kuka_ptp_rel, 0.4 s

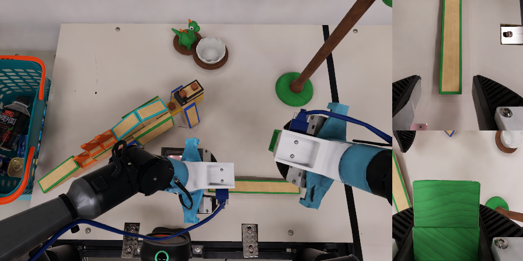R joints 9 60 -57 14 66 -71, 237 -189 194, 38 30 -87, 92 -24 32, 42. L joints -53 95 -57 -32 37 61, 176 -58 63, 0 -51 -86, -100 0 0, 57. Camera 117 -22 690, 28 1 -96, 1 -100 0

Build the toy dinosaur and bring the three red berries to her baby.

R: PTP_REL {A1 0.09, A2 -0.02, A3 -0.04, A4 -0.05, A5 0.04, A6 0.11}
R: GRIP(0.0)
L: PTP_REL {A1 -0.08, A2 0.28, A3 0.17, A4 -0.23, A5 -0.36, A6 0.26}
L: GRIP(57.9)
